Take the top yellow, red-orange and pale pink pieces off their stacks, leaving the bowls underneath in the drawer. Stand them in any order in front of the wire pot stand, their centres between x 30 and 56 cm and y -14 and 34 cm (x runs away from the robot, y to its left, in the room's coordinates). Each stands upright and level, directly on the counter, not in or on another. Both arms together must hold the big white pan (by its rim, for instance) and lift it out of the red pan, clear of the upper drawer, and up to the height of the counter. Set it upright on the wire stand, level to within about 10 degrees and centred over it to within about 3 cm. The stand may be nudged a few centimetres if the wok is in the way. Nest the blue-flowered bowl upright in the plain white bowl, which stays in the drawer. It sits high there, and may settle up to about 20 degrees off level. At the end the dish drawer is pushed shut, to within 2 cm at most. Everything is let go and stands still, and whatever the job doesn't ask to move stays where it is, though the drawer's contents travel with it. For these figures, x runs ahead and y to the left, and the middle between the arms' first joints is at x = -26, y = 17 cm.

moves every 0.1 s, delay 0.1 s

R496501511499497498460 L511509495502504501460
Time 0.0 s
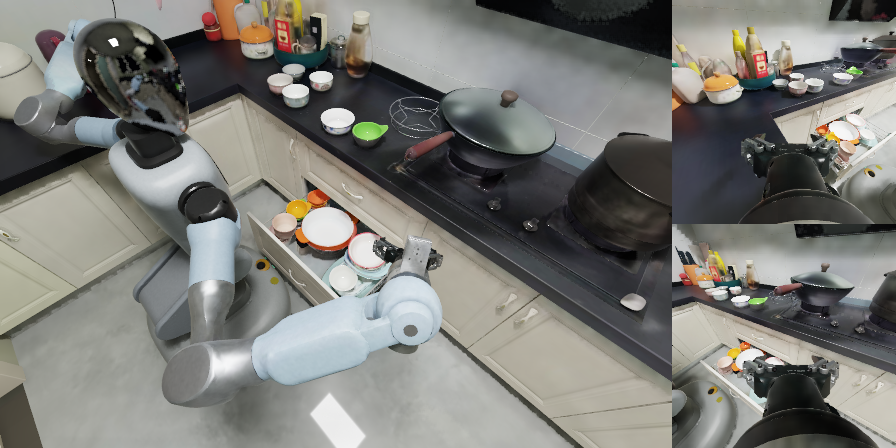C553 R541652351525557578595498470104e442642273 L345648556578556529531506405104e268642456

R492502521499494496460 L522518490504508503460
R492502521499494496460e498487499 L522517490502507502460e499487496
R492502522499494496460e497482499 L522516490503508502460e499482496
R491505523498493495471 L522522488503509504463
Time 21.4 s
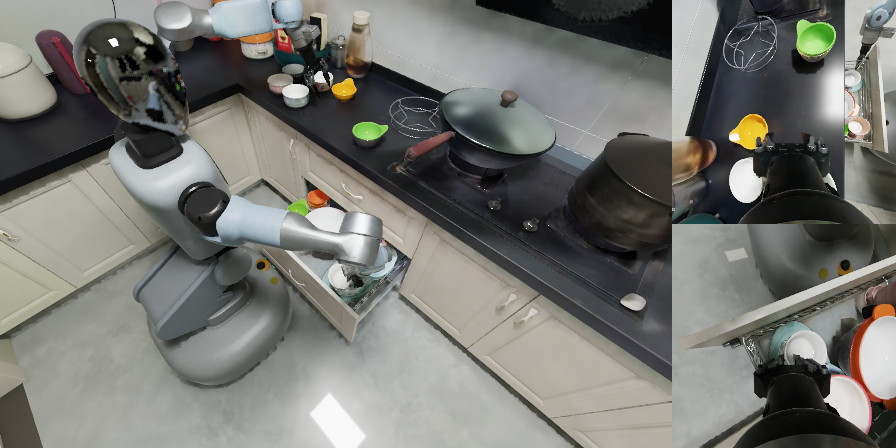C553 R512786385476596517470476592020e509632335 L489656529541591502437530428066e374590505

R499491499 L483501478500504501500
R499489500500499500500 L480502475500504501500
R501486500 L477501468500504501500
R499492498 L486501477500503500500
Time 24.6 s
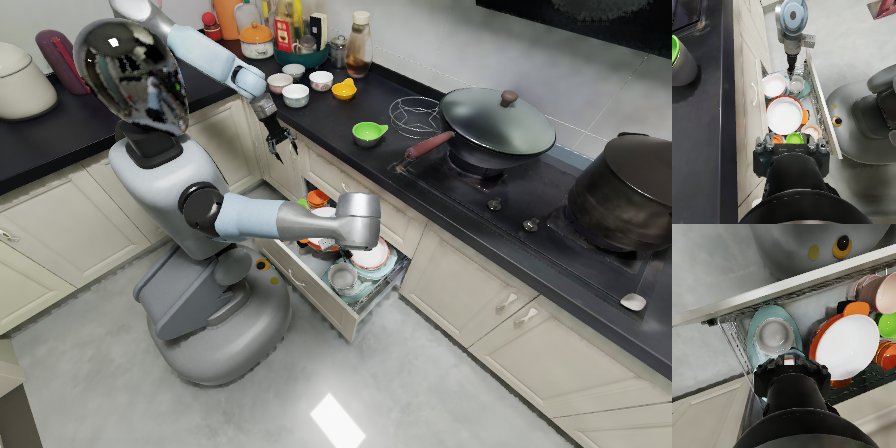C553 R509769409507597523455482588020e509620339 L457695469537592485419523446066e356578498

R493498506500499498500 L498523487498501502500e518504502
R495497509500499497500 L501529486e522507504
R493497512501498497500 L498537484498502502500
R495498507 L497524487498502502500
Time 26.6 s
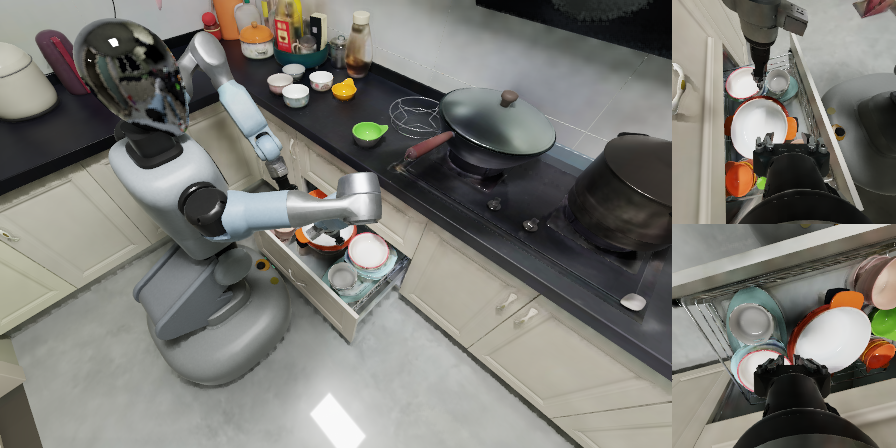C553 R507772428521594527448488585020e512626359 L458749448531591474415514449066e392612509

R500507505 L501522494
R500508508 L503529493
R500509508 L499535492499501501500e508537504
R500507506 L498524495e501529506
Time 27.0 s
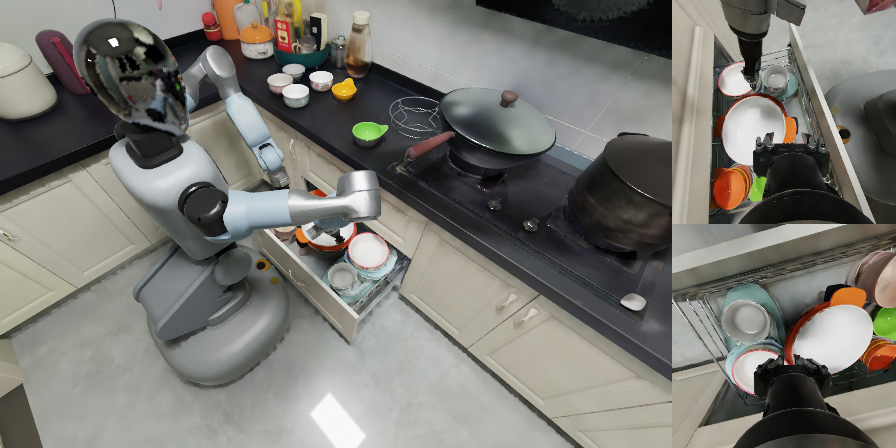C553 R507775431521594527448488584020e513629363 L458760445530591473414514450066e395622510

R500506504 L500518497
R500506504 L502517497
R500505504 L501517497
R500504503 L500515498e498519503
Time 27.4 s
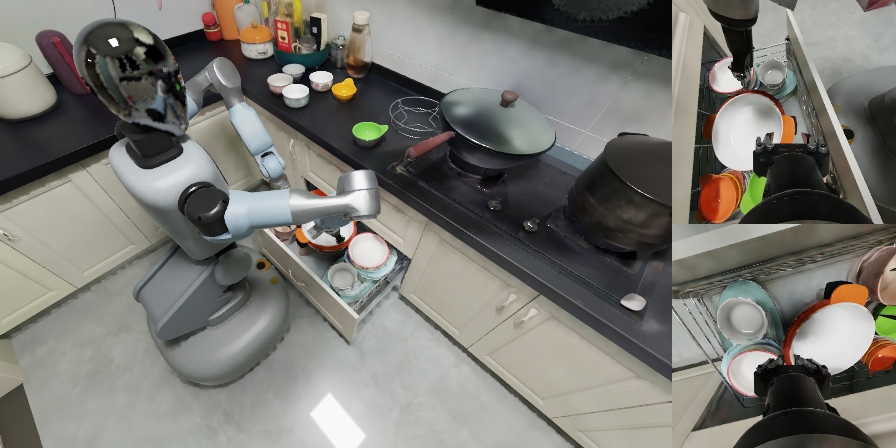C553 R507777433521594527448488585020e513630365 L458767444530591473415513450066e396631511

R499503503 L500512498e495518504
R499503502 L500508497
R499503502 L501506498
R499502501 L501505500
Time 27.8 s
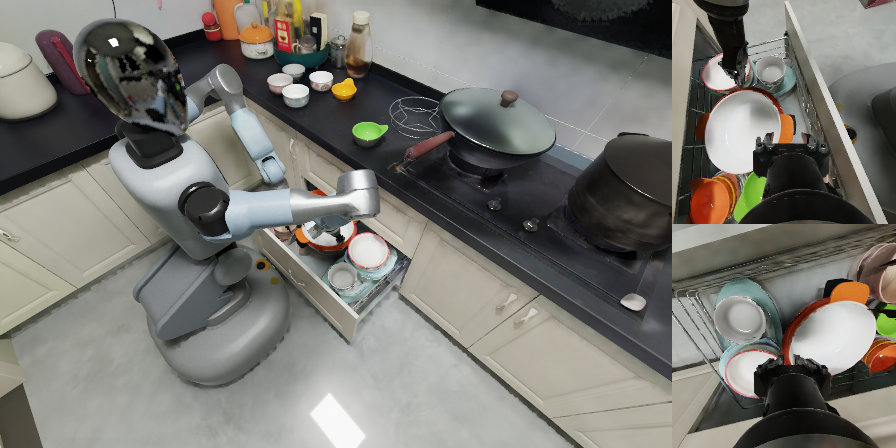C553 R507778434521594527448488585020e513631367 L458771444530591473415513450066e396636512

R499502501 L501505499
R499502501 L501505499
R499502501 L500505499e496510502
R499501501 L500504499e495510503
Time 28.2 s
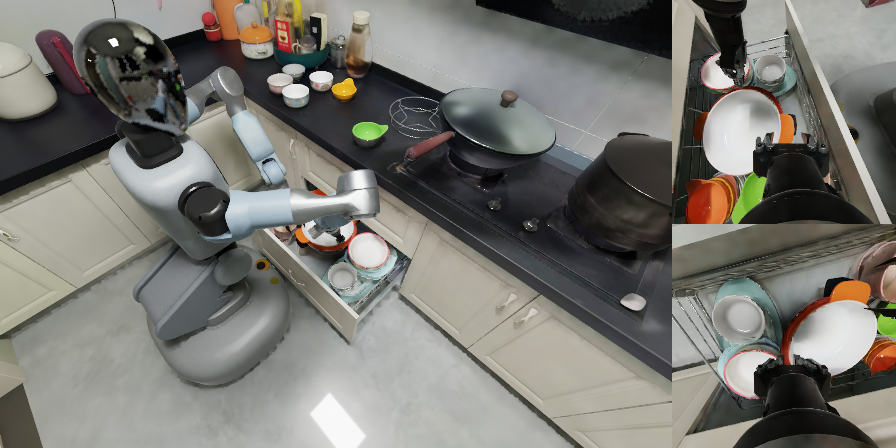C553 R508779434521594527448488585020e513632367 L458773443530591473414514450066e396638512

L500502498
hold
hold
hold
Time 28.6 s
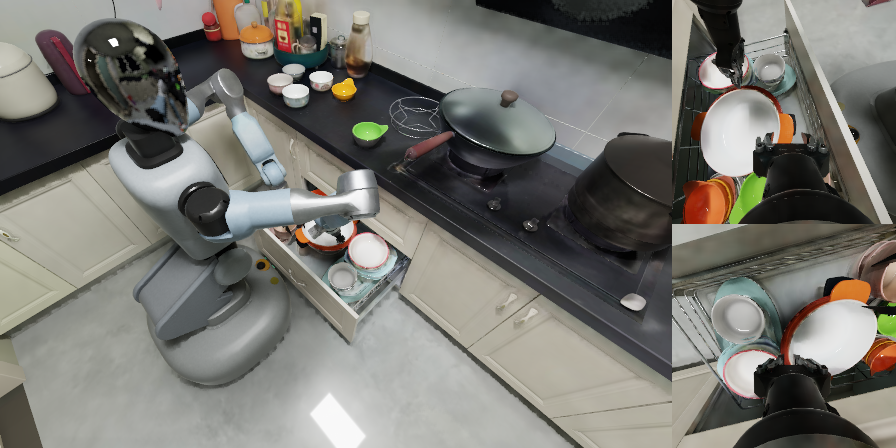C553 R507779434521594527448488585020e513633368 L458773443530591473415513450066e396641512

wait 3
R501508503 L504507497
R503514505 L508513494500499500500
R505515505 L508514492
R505511504500499500500 L507511493
R504509504 L506509495
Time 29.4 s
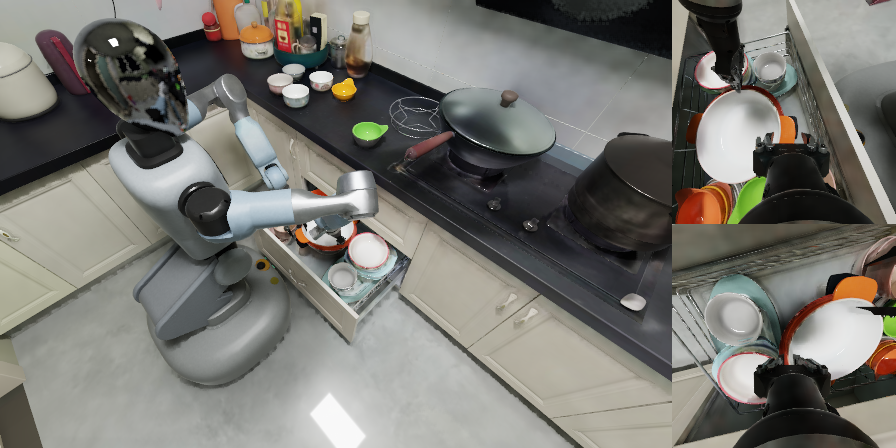C553 R508784436521594527447488584020e513636370 L460778441530591473415513449066e398644510

R504507504 L505508496
R503506503 L504506497500499500500e501510498
R502505502 L504505496e500509499
R502505502 L504504496
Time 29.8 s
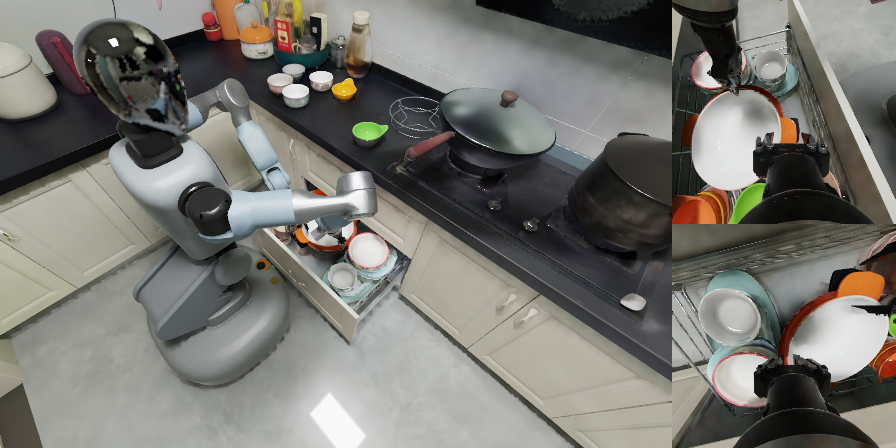C553 R509786437521594527447488584020e512638372 L462781439530591473415513448066e400648509

R502504502 L503504498
R502504502 L503504497
R502503502 L503503497
R501502501 L502501498
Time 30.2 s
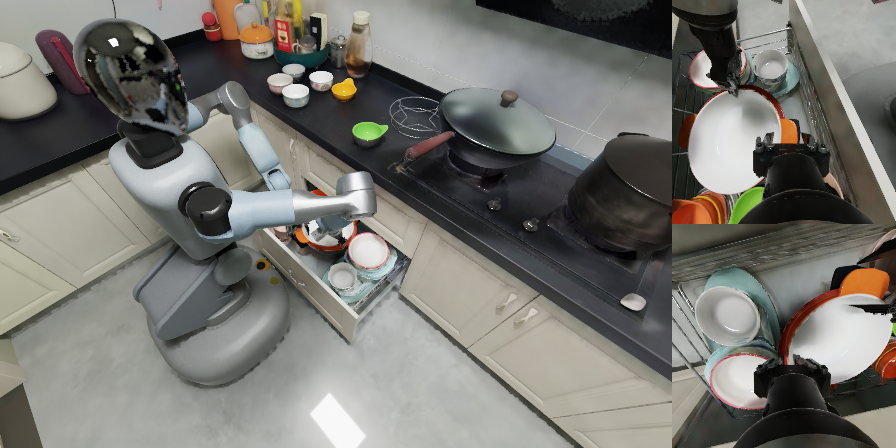C553 R509788438521594527447488584020e512639373 L463783439530591473415513448066e400649509

hold
hold
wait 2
L501500499500500500460
L501500499500500500460
